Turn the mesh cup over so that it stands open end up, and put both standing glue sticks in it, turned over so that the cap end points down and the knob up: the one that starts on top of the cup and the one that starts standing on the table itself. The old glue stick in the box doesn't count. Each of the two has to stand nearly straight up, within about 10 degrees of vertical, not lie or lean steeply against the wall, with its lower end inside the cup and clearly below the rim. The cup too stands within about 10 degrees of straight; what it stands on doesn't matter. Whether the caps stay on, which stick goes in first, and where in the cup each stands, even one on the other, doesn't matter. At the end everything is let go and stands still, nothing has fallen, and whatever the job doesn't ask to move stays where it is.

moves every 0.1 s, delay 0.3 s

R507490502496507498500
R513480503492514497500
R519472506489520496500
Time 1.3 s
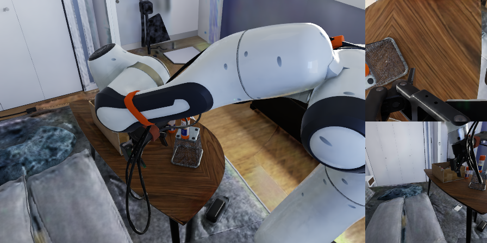C538 R484655402529596502435521427087e563561337

R518467509486524496500
R518468511485525497500
R517471512484525497500
R517475514484525498500
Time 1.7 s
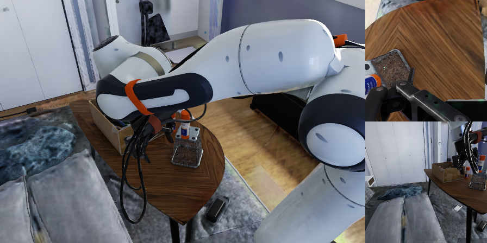C538 R489650402532594493428519433087e562561338

R517478516484526498500
R518483519484526498500
R519486523483526499500
R517490528483525500500
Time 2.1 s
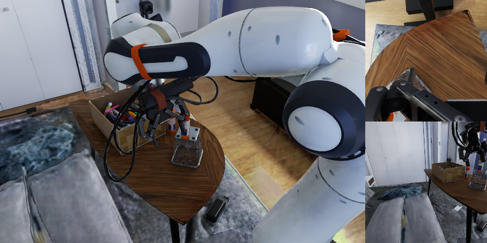C538 R496643406531591473415514449087e561561343

R515492532483525500500
R510493537484526501500
R506493540484526501500
R501492541484524502500
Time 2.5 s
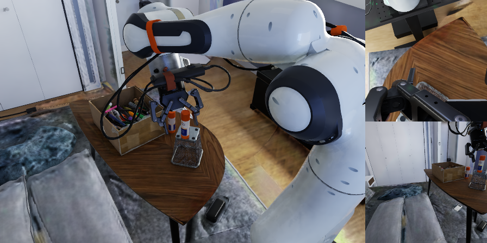C538 R504640413523586454406508468087e559562351

R498492539486522502500
R495492535488519502500
R494492530490515501500
R493492524492513501500
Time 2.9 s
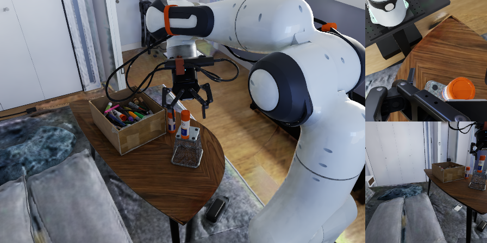C538 R508640423509578438401503490087e556564363

R493491520493511501500
R494491516494509501500
R495491514495508501500
R495492513495508501500
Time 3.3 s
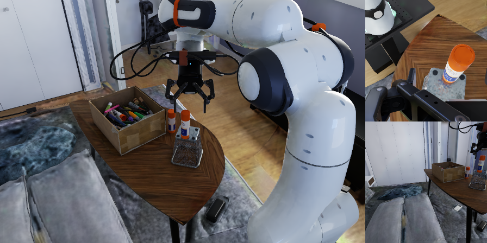C538 R508640431498573432400501504087e554568373

R496492513495508501500
R496493512495508501500
R497493510496506501500
R497493507496505500500
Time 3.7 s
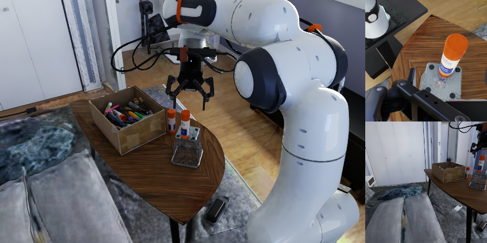C538 R508639435493571429400500510087e554570377

R497493504497504500500
R497493503497503500500
R497493502498503500500
R497493502498503500500
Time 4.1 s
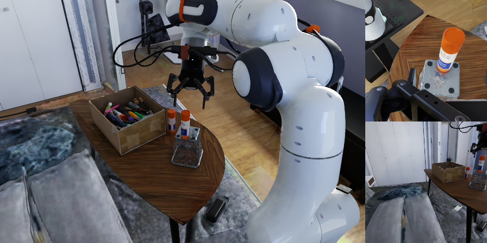C538 R508639437490569428401500513087e554571379

R498494502498503500500
R499496501
hold
hold
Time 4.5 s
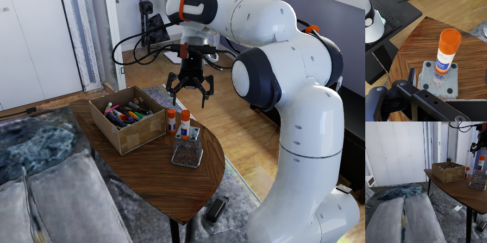C538 R507638438489568428401500514087e553571380

hold
hold
hold
hold
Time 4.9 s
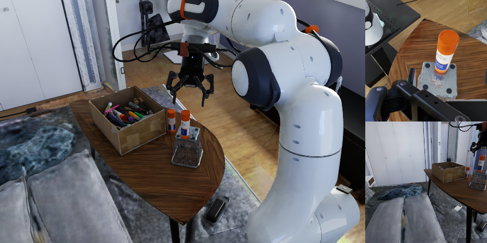C538 R507637438488567427401500516087e553572381

R498509488
R496519477
R496521474
R495524470
R496523469
R497519471503500501500
R498516474504500501500
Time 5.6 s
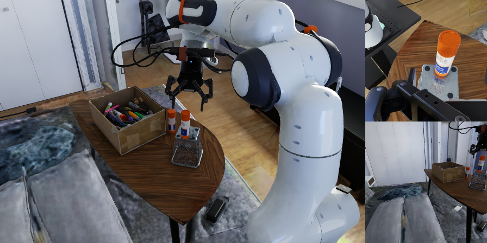C538 R506641435489566425401501516087e553571380

R500511480504500501460
R500508485504500501460
R501505489504500501460
R501505492503500501460
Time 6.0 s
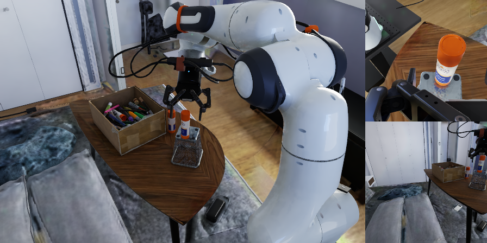C538 R505645429489565425401502515086e553569376

R501505493503500501460
R500505493503500501460
R501504493503500501460
R501503494502499501466
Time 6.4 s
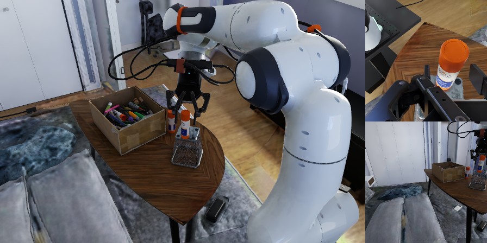C538 R505646428489566426401502516049e554568374

R502502496501499501474
R502502498500499501474
R502502500500499501474
R501502502
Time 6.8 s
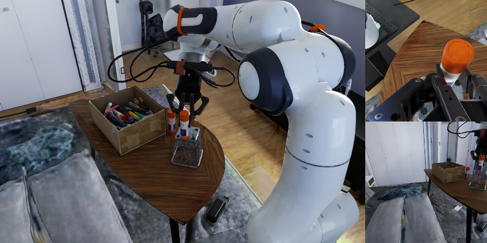C538 R504646427488568427401501516026e555567372

R501502502
R501502502
R501502502
R501490501503501499490
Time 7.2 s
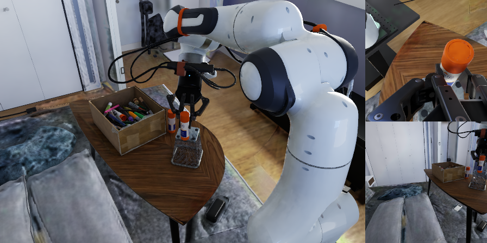C538 R504647426488568428401500516026e555567371

R501479499507502498490
R500480491515505497490
R500483482521507495490
R501490473526509492490
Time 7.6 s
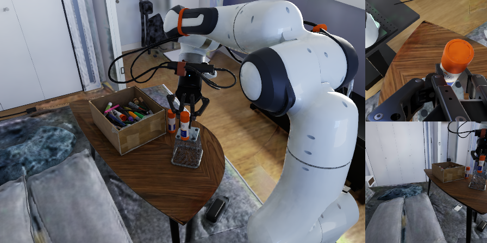C538 R504646426488568428401499516026e556566370

R503496465528509491490
R505501464529510490490
R507505466529510490490
R509508470528511489490
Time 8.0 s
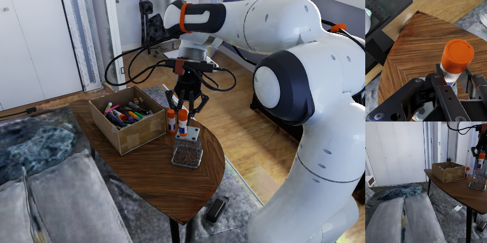C538 R503643424486580442402498521026e560563358

R509510474528511489490
R509511479528511489490
R509511482528511489490
R509511484528511489490
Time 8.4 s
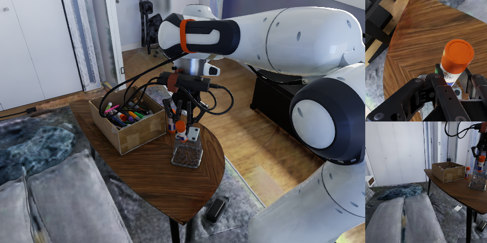C538 R502645416489594467404499528026e567561336

R509511486528511489490
R509514487528511488490
R509516488528511488490
R508521489528511488490
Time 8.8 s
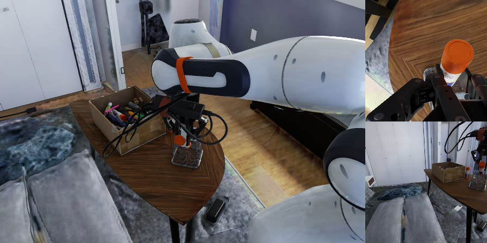C538 R503650411498600492407501537026e572564318

R508524490528511487490
R509529491527511487490
R508533492526511487490
R506521497520508491490
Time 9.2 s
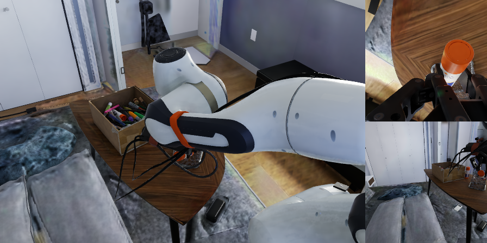C538 R504657406510598517411501545026e573570305

R504521499518507491490
R501519500517507492490
R498517500515506493490
R496517499513505493490
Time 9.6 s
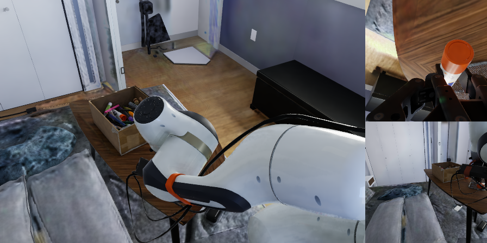C538 R507669402525590536415502553026e571575296

R494514499511504494490
R492512499510504495490
R490511499508503496490
R489508499507502497490
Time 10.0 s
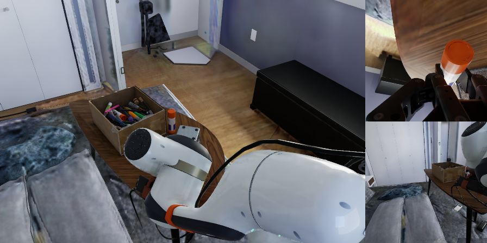C538 R510676401534582546418502558026e566577293

R488507500505502498490
R487506500504501499490
R487506500503501500490
R486506500503501500490
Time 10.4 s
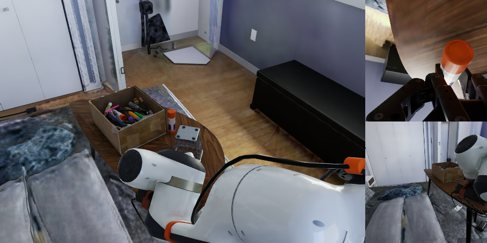C538 R511680400540576551420501560026e561578292

R486504499
R486502499
R486502498
R486502498
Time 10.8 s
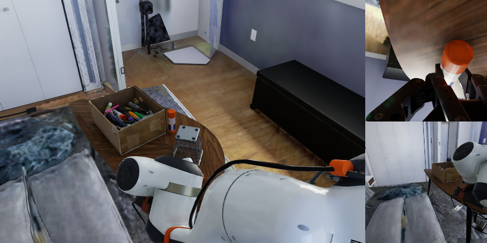C538 R511682401542574553421501562026e558579292

R486502498
R486502498
R486502498
R486502498
R487502497
R489503496
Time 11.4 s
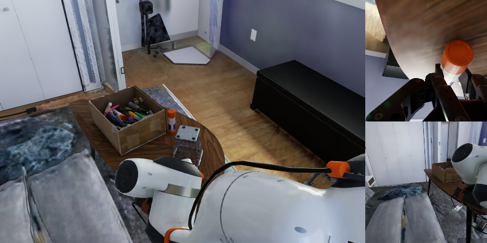C538 R511682401542573554421500562026e558579292

R492503496
R496502496
R498502496
R500502497
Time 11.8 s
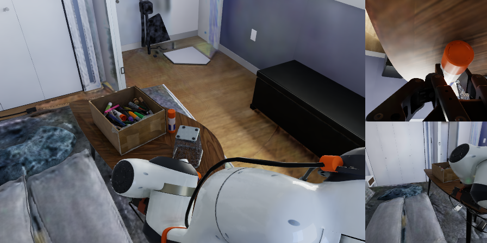C538 R508682401542573554421499562026e556578293

R500502497
R501502497
R501502497
R501502497
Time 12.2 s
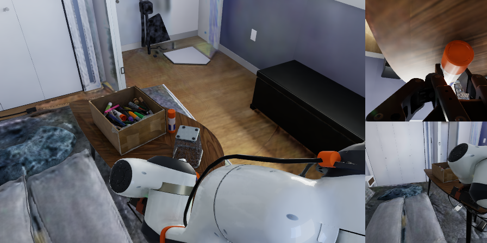C538 R507682401542573554421499562026e556577294

R501502497
R501502497
R501502497
R501502497
R501502497499500500524
R501502497499500500524
R501502497499500500524
R502500499499500500516
R502496501500500500506
R503495502
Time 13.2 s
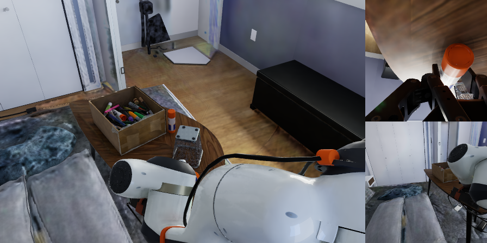C538 R507684401542574553421500562039e556577295

R503495502
R503495501
R503496501
R503496501
R503496501
R503497500
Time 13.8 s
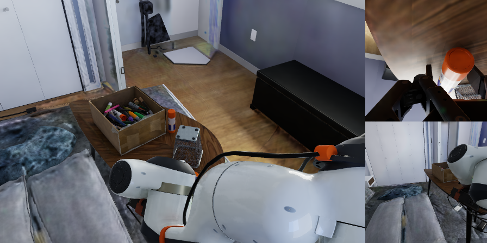C538 R507684400541574553421500562050e556576296

R501486498500497499538
R498476495500495499538
R497464508499491500535
R496457522498487501525
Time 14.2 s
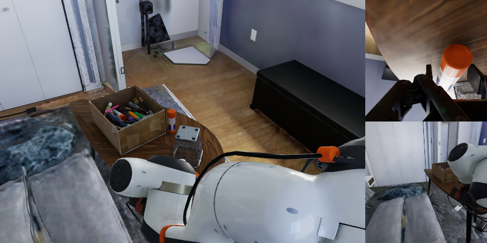C538 R507683401541574553421499562051e557577295

R498456534497484502516
R499458541497482501507
R499463544498480501500
R499466543498480500500
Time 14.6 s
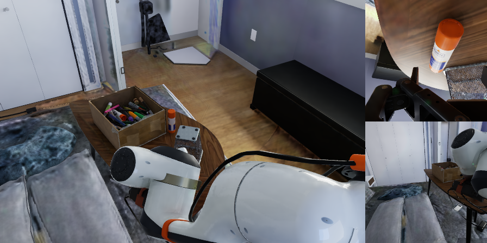C538 R505673403535576555416500554084e563578292

R499469541498480500500
R499469540498480500500
R499479528499485499500
R498489518500491499500
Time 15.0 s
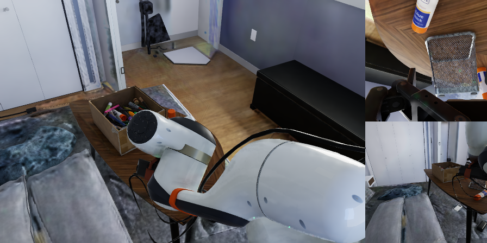C538 R505660414523579557408499539087e567577293

R497497509501495498500
R496500506501497498500
R497501506501498498500
R497501507
